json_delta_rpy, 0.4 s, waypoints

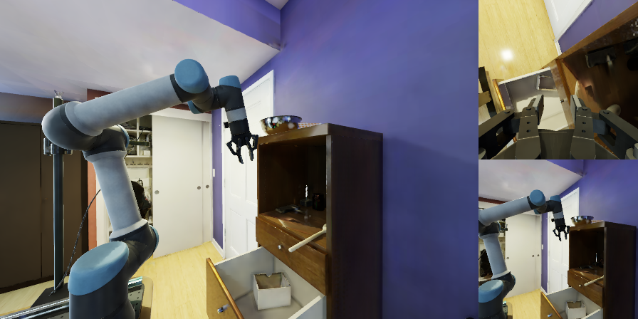R 455 -11 501, 34 15 -93, 91 -30 29, 35. Camera 120 -539 497, 50 87 0, 87 -50 0

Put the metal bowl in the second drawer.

{"arm": {"position": {"x": 43.3, "y": 20.3, "z": 195.7}, "rotation": {"roll": -15.1, "pitch": -4.9, "yaw": 5.2}, "grip": 0.42}}
